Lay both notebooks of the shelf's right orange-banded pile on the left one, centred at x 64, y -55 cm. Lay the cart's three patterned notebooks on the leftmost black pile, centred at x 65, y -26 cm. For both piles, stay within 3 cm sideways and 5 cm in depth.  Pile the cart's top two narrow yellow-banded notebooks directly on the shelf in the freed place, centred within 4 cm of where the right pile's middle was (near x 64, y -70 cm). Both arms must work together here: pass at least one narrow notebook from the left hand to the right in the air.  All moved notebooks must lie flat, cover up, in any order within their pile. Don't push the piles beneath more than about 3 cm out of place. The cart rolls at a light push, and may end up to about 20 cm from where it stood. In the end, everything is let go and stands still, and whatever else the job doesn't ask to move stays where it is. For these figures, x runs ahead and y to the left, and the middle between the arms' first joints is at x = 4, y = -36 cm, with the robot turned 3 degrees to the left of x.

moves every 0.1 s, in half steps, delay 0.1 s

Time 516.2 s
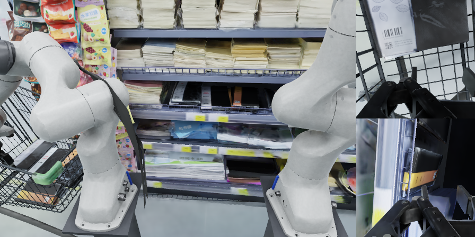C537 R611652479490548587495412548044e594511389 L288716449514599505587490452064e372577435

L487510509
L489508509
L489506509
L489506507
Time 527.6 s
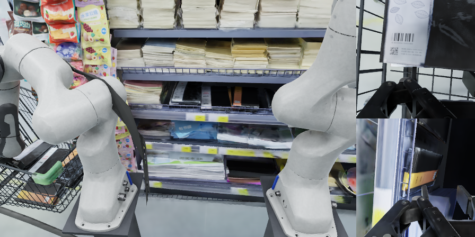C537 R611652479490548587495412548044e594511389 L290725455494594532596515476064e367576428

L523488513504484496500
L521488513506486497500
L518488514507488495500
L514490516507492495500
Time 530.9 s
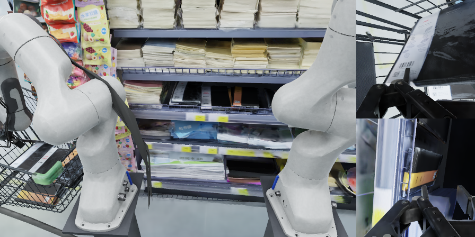C537 R611652479490548587495412548044e594511389 L292696474484585550579541455079e372555423

L507486493495546524500
L503488490495546524493
L499488490495546524500
L499490488495546524493
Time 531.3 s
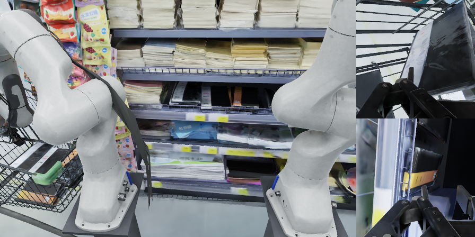C537 R611652479490548587495412548044e594511389 L295693478485584552560550437070e374552423

L498492486495546524500
L498494486495548524492
L498494486495548524500
L498496484495548524493
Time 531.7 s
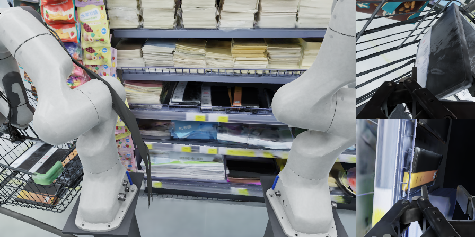C537 R611652479490548587495412548044e594511389 L297690480487583554536555424062e375550422

L496496483495548524500
L496498483495548522494
L494498483496546520500
L494500485498546514494
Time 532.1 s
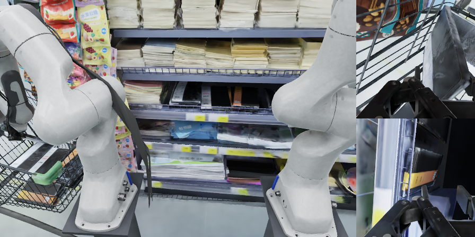C537 R611652479490548587495412548044e594511389 L299688483490583556508556418055e375549422

L492502485499546510500
L488506480500532504500
L482510482499524492500
L480512484496520481500
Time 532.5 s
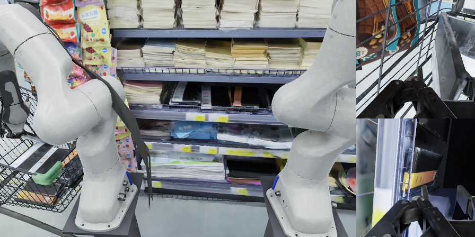C537 R611652479490548587495412548044e594511389 L301687485497582557488557418050e375548421

L476516483494512481500
L474520483493510475500
L474528485492512469500
L474534483491508475500
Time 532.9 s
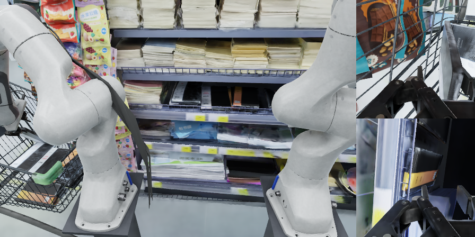C537 R611652479490548587495412548044e594511389 L303684487508581558482559421050e375548420

L469538476490502483500
L467542472491496489500
L471540470491496491500
L471536470491496493500
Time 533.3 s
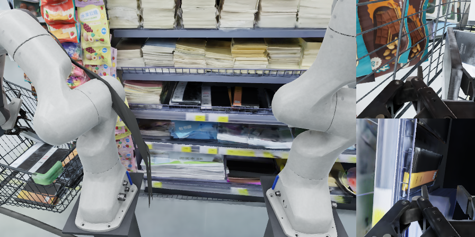C537 R611652479490548587495412548044e594511389 L303684488518580557483560422050e373551420

L472534468491496493500
L473530473493496495500
L478520485494496497500
L486510496
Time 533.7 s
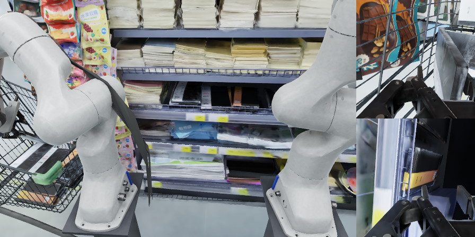C537 R611652479490548587495412548044e594511389 L301688484520581555485558420050e371554421

L493500505
L499494506
L504492504
L504494502
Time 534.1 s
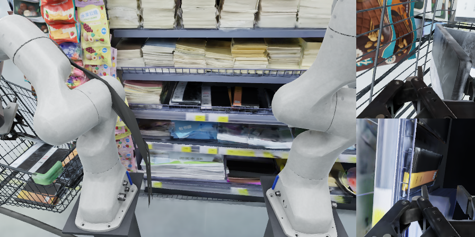C537 R611652479490548587495412548044e594511389 L299689484520582554487557419050e370556421

L504494500
L504496498
L504496498
L504496498
L504496498
L504496498
L504496496
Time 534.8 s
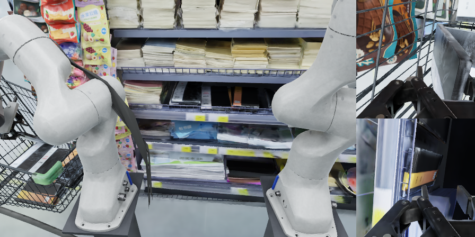C537 R611652479490548587495412548044e594511389 L299689485520582554486557419050e370556421

L504498496
L503498494
L503498494
L503498494
L500500496
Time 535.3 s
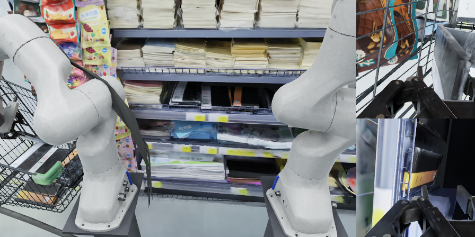C537 R611652479490548587495412548044e594511389 L299688485520582554486557419050e371556421

hold
hold
hold
hold
L497504494500500500473
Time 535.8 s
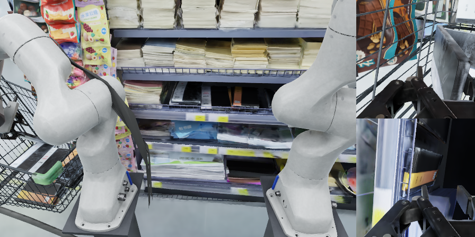C537 R611652479490548587495412548044e594511389 L300688484520582554486557419050e371555421

L495506489500500500473
L496508485500500500476
L496510485502500500463
L496510485502502500472
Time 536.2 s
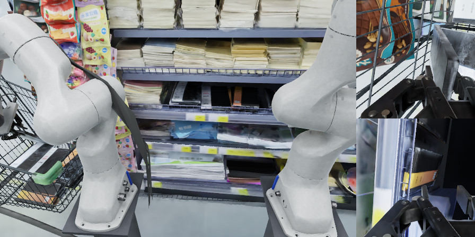C537 R611652479490548587495412548044e594511389 L299688483519582554487556419029e371555421

L496512483502502500480
L497508490504502500486
L496506496504502500486
L496506496504502500486
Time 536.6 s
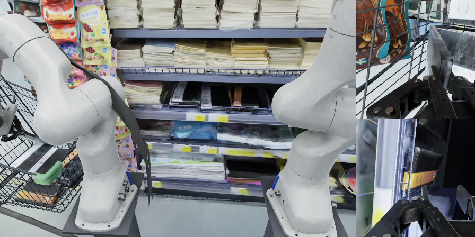C537 R611652479490548587495412548044e594511389 L299689481519582553487556418014e370555421

L496506498
L496506498
L496506498
L496506498
L498506500
L498504502
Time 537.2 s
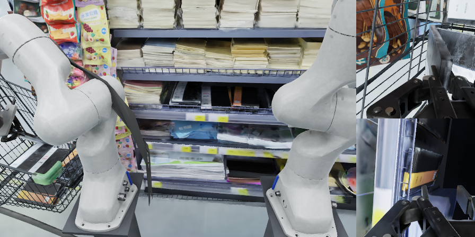C537 R611652479490548587495412548044e594511389 L299690480519582554487556418014e370555420

L498504502
L500502504
L500502504
L500500504
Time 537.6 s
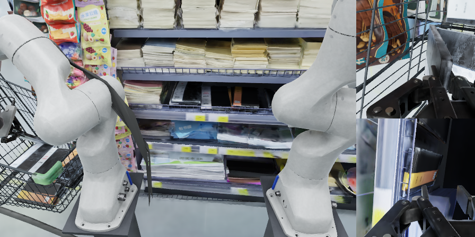C537 R611652479490548587495412548044e594511389 L299690480519582554487557419014e370555419

L500500504
L500500504
L500500504
L498500504
L504474486
L508450469
L526418451496502504490
L546390435491502505490
L577368425483504508490
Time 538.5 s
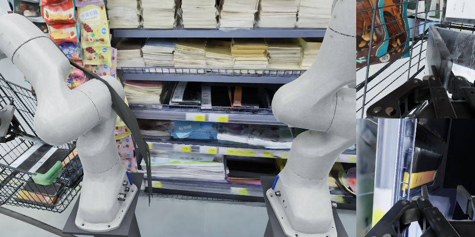C537 R611652479490548587495412548044e594511389 L298688478519582555486557419014e370555419

L576390439485504506490
L592386438481502510490
L603386434477500511490
L614378425472500513490
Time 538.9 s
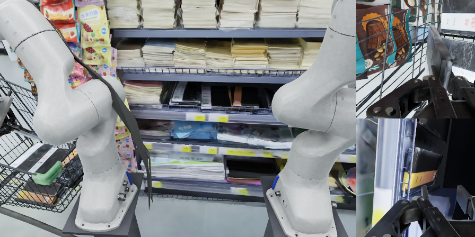C537 R611652479490548587495412548044e594511389 L304674471518584551481553418014e378540415

L594400439479498510490
L596392437480496512490
L599388429478496514490
L608380422476496515490
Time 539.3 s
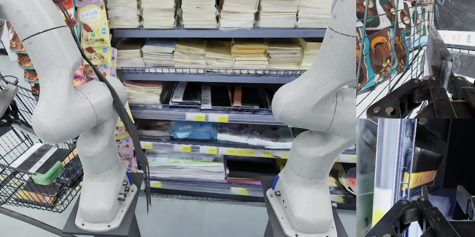C537 R611652479490548587495412548044e594511389 L316660464515590540476543413014e394525410

L590402440482496512490
L593394443484496512490
L598392437482496514490
L605382430480496516490
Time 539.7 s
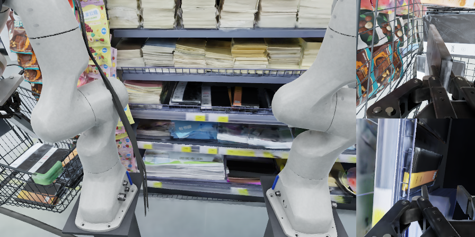C537 R611652479490548587495412548044e594511389 L326648457511594532472534410014e407516401

L613372429482496518490
L593400449490496515490
L599398447488496515490
L601398444486498514490
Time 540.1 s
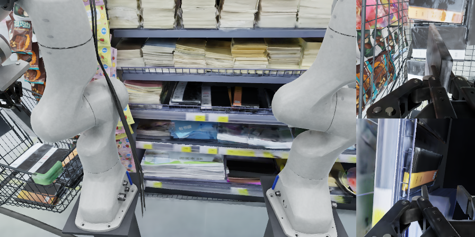C537 R611652479490548587495412548044e594511389 L338631447505598520469521407014e426510383

L607388434480498516490
L611378429480498518490
L612374425480498520490
L610374422481498522490
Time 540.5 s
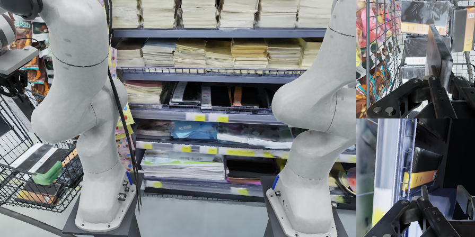C537 R611652479490548587495412548044e594511389 L351616440501599510465510407014e444512370

L606378420481498524490
L604382420479498524490
L600386421479496524490e626596408
L569422442485496520490e587574432
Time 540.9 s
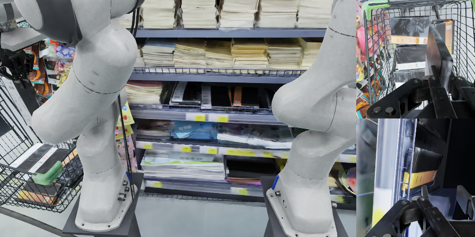C537 R611652479490548587495412548044e594511389 L367598430495600500462498407014e464520358

L539456462492494517490
L514484484497494512490
L503502492497494508490
L498508498497494506490
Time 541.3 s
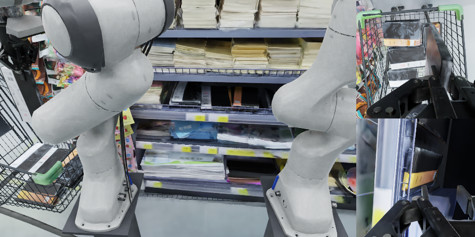C537 R611652479490548587495412548044e594511389 L373589425489599496462492408014e474528352

L498508498498494504490
L498504502500496504490
L498502504
L498500504
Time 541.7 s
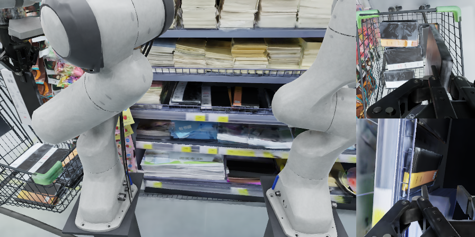C537 R611652479490548587495412548044e594511389 L374590424488599494465490407014e474528351

L498498504
L496500502
L498500502
hold
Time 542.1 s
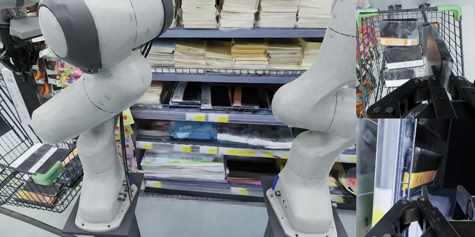C537 R611652479490548587495412548044e594511389 L373590424487599494465490407014e474528351

hold
hold
L502500500500502500490e498500498
L507502505498510500490e495500493
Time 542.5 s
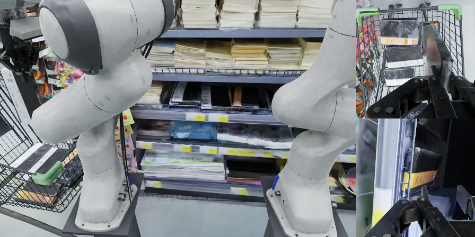C537 R611652479490548587495412548044e594511389 L373590424487599495465490407014e474528350

L516506514494522499490e485498488
L526510521490536499490e476496481
L537514529484550496490e467494476
L548516534480562496490e457492471
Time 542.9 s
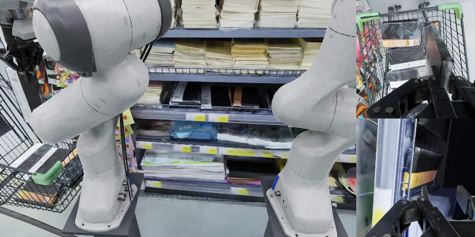C537 R611652479490548587495412548044e594511389 L375591426486599494459489409014e473528348

L558518537474574495490e447490470
L568520536470586494490e437488468
L578520537464596494490e427484469
L584522536460606495490e418484474
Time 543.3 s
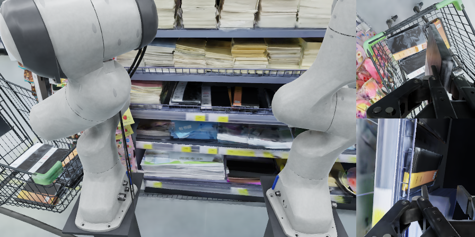C537 R611652479490548587495412548044e594511389 L384594433484598491428482433014e464528341

L591522533456614497490e412482479
L595520529454620499490e405480485
L598518524450626500490e400480490
L601516518447630504490e395480500
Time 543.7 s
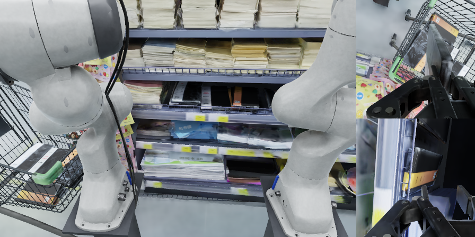C537 R611652479490548587495412548044e594511389 L398597440476596485405474486014e451527336

L601514512445634506490e392480509
L602512506443636509490e391480519
L599510500440638513490e394478530
L597506495437638519490e397478540
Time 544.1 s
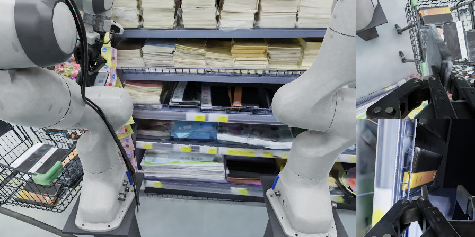C537 R611652479490548587495412548044e594511389 L412600443464592485415474546014e436526334

L594502491437638523490e401478551
L592498487436636529490e408478560
L589496482438634533490e416478567
L585492480439630539490e425480572
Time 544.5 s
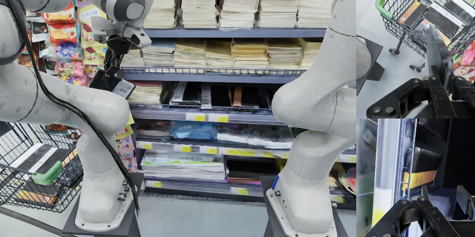C537 R611652479490548587495412548044e594511389 L430602444446584496477490597014e417524340

L579488477442626544490e435480575
L576484475444622548490e444482578
L572482472447616552490e454482579
L566480472453610555490e465482578
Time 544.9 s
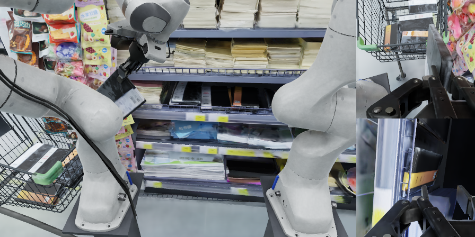C537 R611652479490548587495412548044e594511389 L445602441436575517540514591014e405522350

L562478471459604558490e473484577
L556476470465596558490e481484574
L552474470469588559490e488486569
L546472471475580557490e496486564
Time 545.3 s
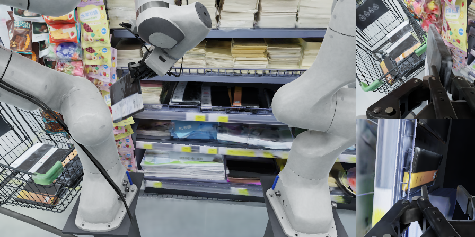C537 R611652479490548587495412548044e594511389 L457600437436565540574539554014e398521362

L540472472479570556490e501486557
L531472474484562552490e506488549
L525474477488552549490e509488541
L516474482491542543490e510490531
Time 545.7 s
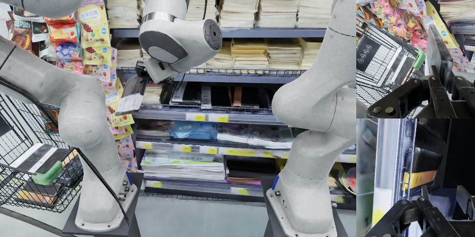C537 R611652479490548587495412548044e594511389 L466599433442558558579558521014e395520370

L508476485494532537490e514490522
L499478492496520530490e513492512
L490480497499510524490e514492504
L486480500501504522490
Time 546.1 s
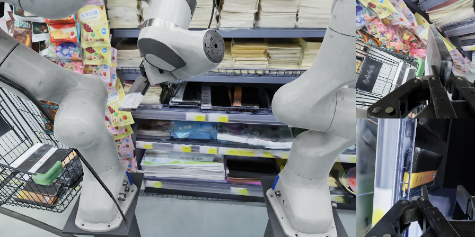C537 R611652479490548587495412548044e594511389 L469598430447555565575565507014e395520375

L484482500502502520490
L484482500502500518490
L484482500502500518490
L488484501502500514490
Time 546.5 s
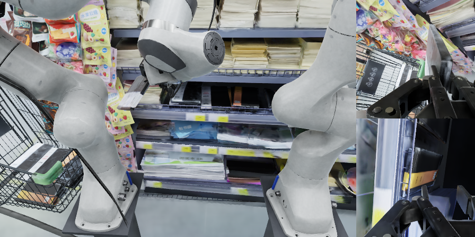C537 R611652479490548587495412548044e594511389 L469597430446552566573568505014e395519375

L494488501501500510490
L498492500
L502494500
L502494500
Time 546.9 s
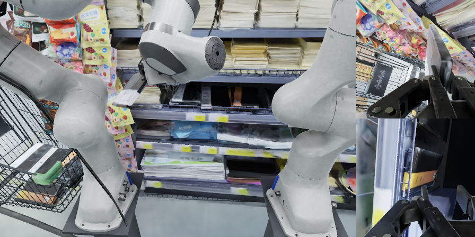C537 R611652479490548587495412548044e594511389 L467596430444549567569572505014e397519375

L502496500
hold
hold
hold
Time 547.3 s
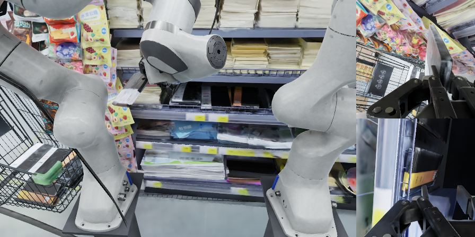C537 R611652479490548587495412548044e594511389 L468595430444549567569572505014e397519375

L519522510498508504490
L542540521497518510490
L561560531496526514490
L553558526497522512490
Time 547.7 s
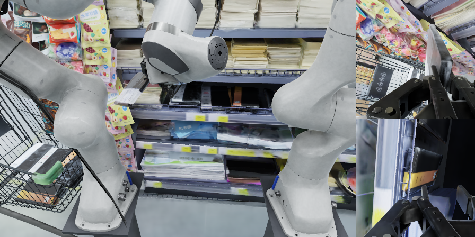C537 R611652479490548587495412548044e594511389 L469596431444548568568573503014e398518375

L553566528496524514490
L557572533494526513490
L564576536494528515490
L547564528495522511490
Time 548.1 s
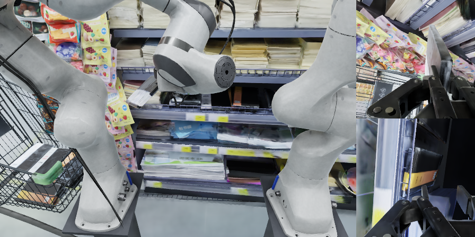C537 R611652479490548587495412548044e594511389 L479604436451545575561579493014e410513377

L549566528494522513490
L555568531492524513490
L564572534492528513490
L551560526493522509490
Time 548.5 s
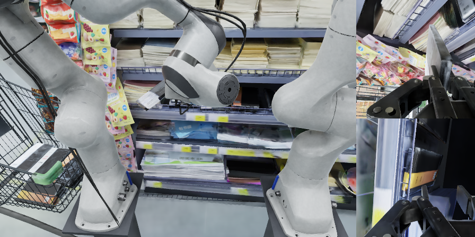C537 R611652479490548587495412548044e594511389 L487612440457542580554583485014e421511378

L553562526493522511490
L559564527492524513490
L567570532492528513490
L552560524493520511490
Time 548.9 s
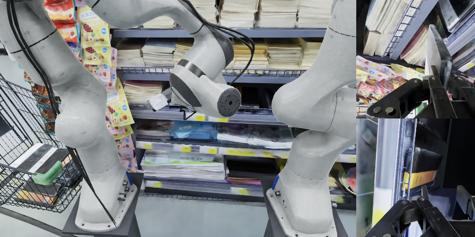C537 R611652479490548587495412548044e594511389 L493619444464541584546586478014e430510380

L551562528493520511490
L555564533492522513490
L562570538494524515490
L557572549496522518490
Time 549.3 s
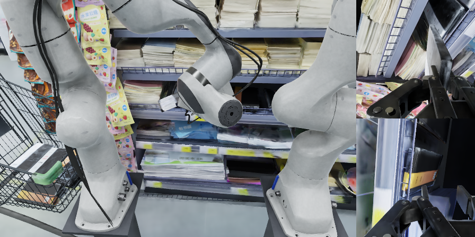C537 R611652479490548587495412548044e594511389 L503627449472540588535589471014e443510383

L552574556500520520490
L545572560500518520490
L534568569504516521490
L525562576508514521490
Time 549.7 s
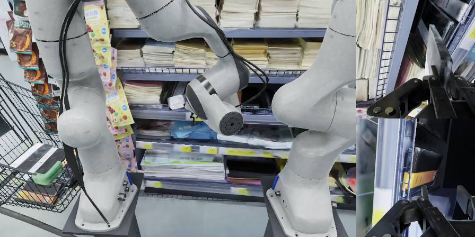C537 R611652479490548587495412548044e594511389 L510635458478535591522593469014e457513388

L517556575510512519490
L505550579514510518490
L496542582520508515490
L489534579523506511490
